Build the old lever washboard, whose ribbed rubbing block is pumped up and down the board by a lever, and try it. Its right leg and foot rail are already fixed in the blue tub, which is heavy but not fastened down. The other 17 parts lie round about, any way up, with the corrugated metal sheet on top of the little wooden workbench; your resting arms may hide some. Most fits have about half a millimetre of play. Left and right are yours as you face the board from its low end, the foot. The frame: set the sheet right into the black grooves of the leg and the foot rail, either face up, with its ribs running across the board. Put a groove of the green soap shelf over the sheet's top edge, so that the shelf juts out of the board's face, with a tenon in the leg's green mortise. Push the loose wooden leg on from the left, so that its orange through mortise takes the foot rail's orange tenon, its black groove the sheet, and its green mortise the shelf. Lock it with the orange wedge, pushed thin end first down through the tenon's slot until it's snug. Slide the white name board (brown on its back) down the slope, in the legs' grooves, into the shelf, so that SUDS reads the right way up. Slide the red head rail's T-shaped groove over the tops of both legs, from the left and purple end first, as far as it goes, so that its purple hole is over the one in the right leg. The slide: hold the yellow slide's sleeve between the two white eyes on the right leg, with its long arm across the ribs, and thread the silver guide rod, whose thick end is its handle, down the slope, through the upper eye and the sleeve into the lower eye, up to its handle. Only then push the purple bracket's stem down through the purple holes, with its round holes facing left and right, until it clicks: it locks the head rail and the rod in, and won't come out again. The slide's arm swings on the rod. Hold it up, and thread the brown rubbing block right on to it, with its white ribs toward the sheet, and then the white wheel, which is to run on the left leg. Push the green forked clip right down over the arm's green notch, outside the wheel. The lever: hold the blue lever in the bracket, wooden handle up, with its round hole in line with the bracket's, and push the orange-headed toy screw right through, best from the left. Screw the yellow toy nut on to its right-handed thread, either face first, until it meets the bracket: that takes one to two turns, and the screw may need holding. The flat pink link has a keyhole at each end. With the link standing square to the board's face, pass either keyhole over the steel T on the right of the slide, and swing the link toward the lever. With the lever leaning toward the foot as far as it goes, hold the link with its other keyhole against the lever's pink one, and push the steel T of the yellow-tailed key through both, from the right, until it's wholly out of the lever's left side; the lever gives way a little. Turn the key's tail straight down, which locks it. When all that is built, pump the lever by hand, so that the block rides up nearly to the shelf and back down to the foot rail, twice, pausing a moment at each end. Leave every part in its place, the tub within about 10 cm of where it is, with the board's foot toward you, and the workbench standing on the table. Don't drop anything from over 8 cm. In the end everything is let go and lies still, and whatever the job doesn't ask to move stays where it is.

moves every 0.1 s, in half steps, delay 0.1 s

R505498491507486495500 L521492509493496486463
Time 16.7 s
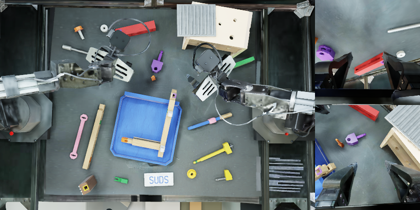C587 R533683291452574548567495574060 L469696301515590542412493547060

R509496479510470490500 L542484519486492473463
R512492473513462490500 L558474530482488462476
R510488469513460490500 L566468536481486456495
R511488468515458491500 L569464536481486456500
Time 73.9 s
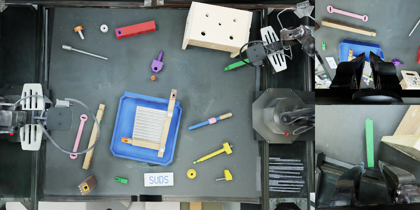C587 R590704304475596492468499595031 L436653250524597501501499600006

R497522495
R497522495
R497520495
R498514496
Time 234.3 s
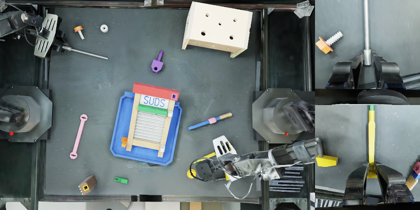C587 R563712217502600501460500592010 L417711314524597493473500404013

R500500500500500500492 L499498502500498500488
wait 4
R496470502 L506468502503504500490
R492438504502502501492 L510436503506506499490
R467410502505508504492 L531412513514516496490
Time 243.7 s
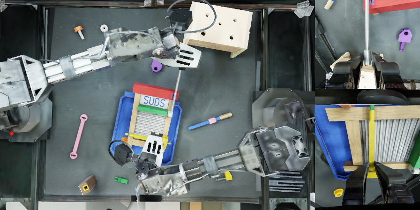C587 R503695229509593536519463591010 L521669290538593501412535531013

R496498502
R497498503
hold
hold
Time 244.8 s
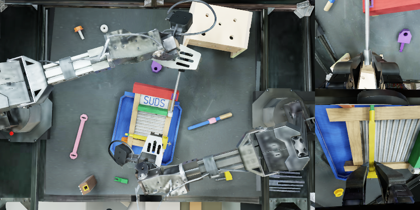C587 R503695229509593536519463591010 L521669289537593501412535532013

hold
hold
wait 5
R500498503498500499492
R500498503
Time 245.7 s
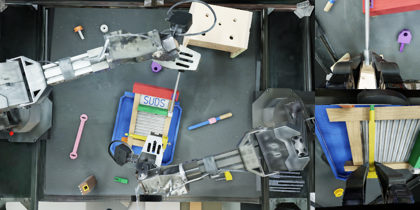C587 R503695229509593536519463591010 L521669289537593502412535533013

hold
hold
hold
hold
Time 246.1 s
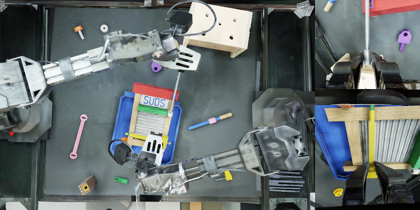C587 R503695229510593535518463591010 L521669289537593502412535533013

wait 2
L498502499
L500502497
L499502494
L499502492
L499504486
L498506483
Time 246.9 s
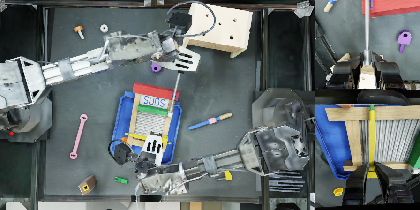C587 R503695229510593535519464591010 L520669288537593502412535532013

L498506483
L497508485
L499506486
L499504486
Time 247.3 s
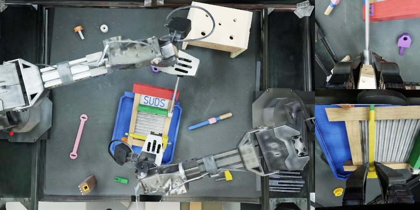C587 R503695229510593535519464591010 L520670285537593502412535533013

L499508486
L498508483
L497506487
L499506486
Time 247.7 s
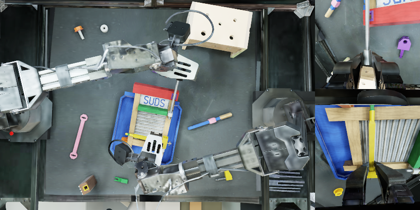C587 R503695229510593535519464591010 L520671283537593502412535533013

L497508485
L497506485
L498506483
L499506486
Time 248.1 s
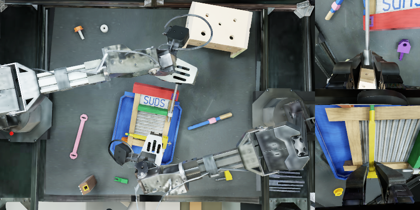C587 R503695229510593535519464591010 L519672280537593502412535533013

L499508486
L499508486
L497508485
L497508485
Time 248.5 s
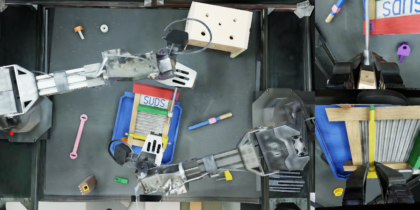C587 R503695229510593535519464591010 L519673278537593502412535533013

L497508485
L498506483
L497508487
L499508486
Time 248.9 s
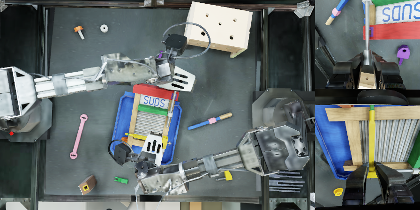C587 R503695229510593535519464591010 L518674276537593502412535533013

L499508486
L497508485
L497508485
L497510485
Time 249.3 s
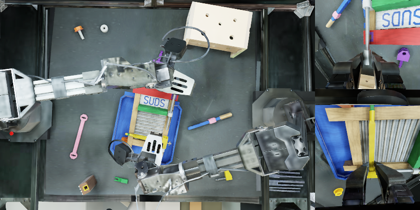C587 R503695229510593535519464591010 L518675273537593502412535533013

L497508485
L498508483
L499508486
L499508486
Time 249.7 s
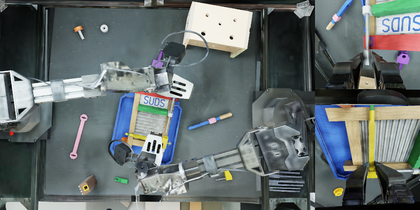C587 R503695229510593535519464591010 L517676271537593502412535533013

L497510485
L498510483
L498508483
L497508485
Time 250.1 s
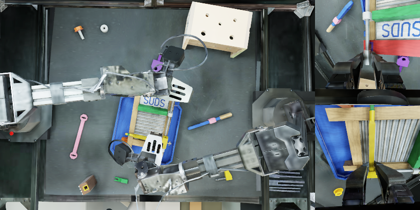C587 R503695229510593535519464591010 L517677268537593502412535533013

L498508483
L498508483
L498510480
L497514475
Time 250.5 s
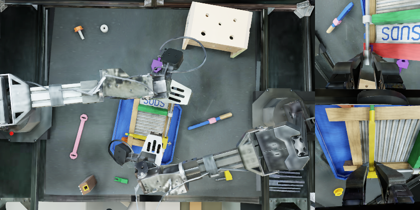C587 R503695229510593535519464591010 L516677268538592503412535532013

L497514472
L497516469
L498518465
L496520461
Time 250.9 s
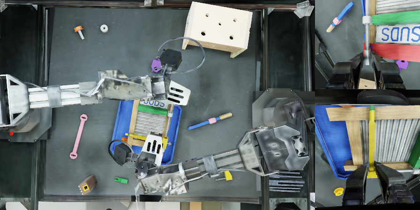C587 R503695229510593535518464591010 L516678267539592504412536531013

L496520458
R499498504 L495522452499506504490
R499498504 L495522449499506504490
L496524445499506504490
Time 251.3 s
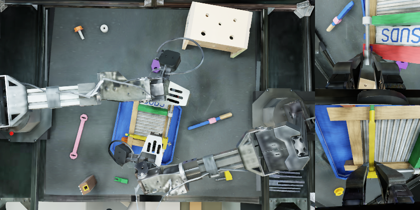C587 R503695229509593535518464591010 L516678267540592505412537529013

L496524442499508504490
L495522447496508505490
L494518457497506503490
L495514465
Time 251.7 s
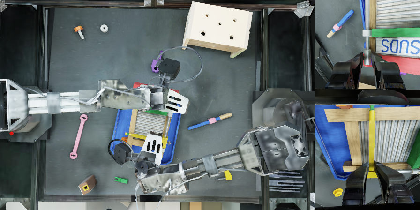C587 R503695230509593536519463591010 L515681261539592503412536531014

R501500496 L496512471
L497512475
L497512472
L496514471
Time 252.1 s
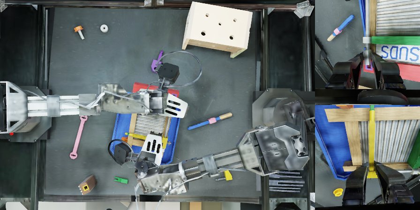C587 R503695229509593535519464591010 L515681259539592503412536531014

L497514466
L495516462
L494518459499504504490
L495518462499506504490
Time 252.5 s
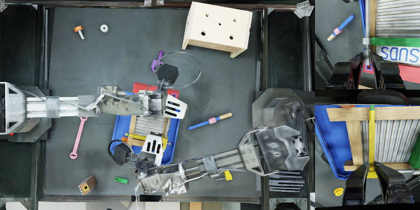C587 R503695229509593535518464592010 L515681258539592504412536530013

L495518462499506504490
L495518462499506504490
L495516462499506504490
L496516463498506506490
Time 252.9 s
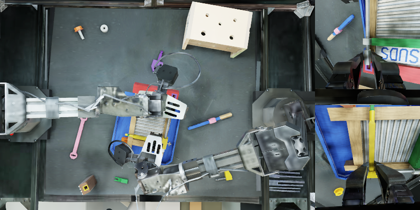C587 R503695229509593535518464592010 L515682258540592505412537530013

L495516462498506506490
L495516462496506505490
L495516462496508505490
L496516463497506503490
L496518458496506505490
L494522451498506506490
L493522448498508506490
L493524445498508506490
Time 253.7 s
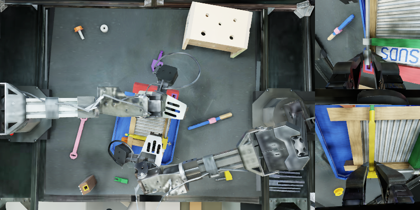C587 R503695229509593535518464592010 L515682258540591505412537530013

L493526440498508506490
L492526437498508506490
L492528437495508506490
L491528438495508506490
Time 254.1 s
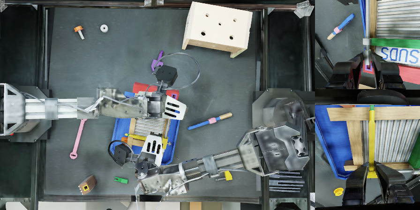C587 R503695229509593535518464592010 L515682258541591506412537530013

L492526437495508506490
L492526437496508507490
L492526437496510507490
L491528438495510509490
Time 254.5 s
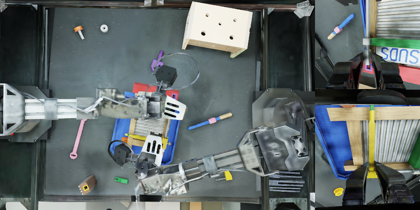C587 R503695229509593535518464591010 L515682258541591507412537530013

L492526437494510508490
L492528437494510508490
L494524444495508506490
L495524449495508506490
L498520455495508506490
L499520460495508506490
L501518464496508505490
L501518470496506505490
L503518468498506506514
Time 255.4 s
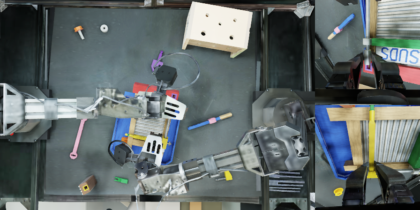C587 R503695229509593535518464591010 L515682258541591506412537530013

L501518470498506506508
L503516468496506505505
R500502490 L504516485
R500504482 L505516491
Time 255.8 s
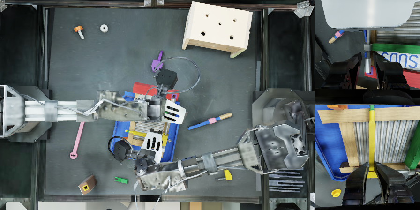C587 R503695232511593536519462591010 L514682255540592504412537531021

R500504484 L505516491
R501502486 L502516491
R502502488 L501514493
R501502493 L499512492
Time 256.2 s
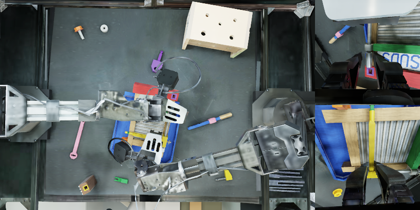C587 R503695230510593535519463591010 L515682255540592504412537531020

L499510492
L499508492
L498508493
L498508493
L498508493
L496510492
L496508492
L498506493
R501500496 L498506493
R499500494 L498506493
R499500494 L498506493
R499500494 L496508492
R499500494 L498506493
R499500494 L498506493
R499500494 L496508492
R501502496 L498506493
R499500494 L498506493
R499500494 L496508492
L498506493
L498506493
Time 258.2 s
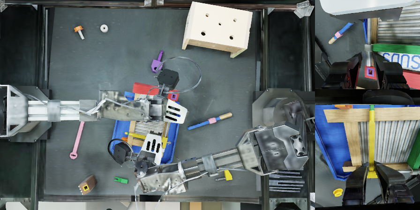C587 R502695230510593535518463591010 L515683255540592504412536531020

R500502497 L496508492
R501502498498498499492 L496508492
L498506493
L498506493
L496508492
L496508492
L498506493
L498506493
L496508492
L498506493
L497492487
L495478483
L506468499
L516462518
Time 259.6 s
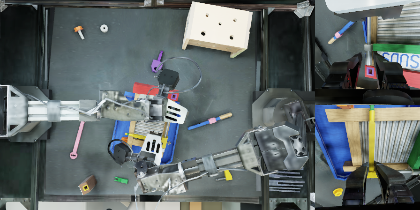C587 R502695230510593535518464591010 L515681255538592504412535531020

L515472523
L519474536
L523470547502498494500
L527468556504496493500
